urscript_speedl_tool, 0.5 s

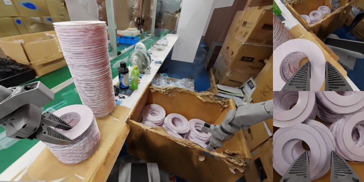R 485 749 377, -2 100 8, 62 -5 78, 75. L -243 366 228, 36 91 20, 46 2 -89, 50. Base. Camera 543, 1 59 81, 100 -2 0

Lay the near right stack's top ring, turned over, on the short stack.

speedl(in_tool([0.001, -0.002, -0.003, -0.01, 0.00, 0.00]), a=5) # right
rq_move(170) # right
speedl(in_tool([0.000, -0.001, 0.000, 0.00, 0.00, 0.00]), a=5) # left
rq_move(116) # left
set_base([0.000, 0.000, 0.000])
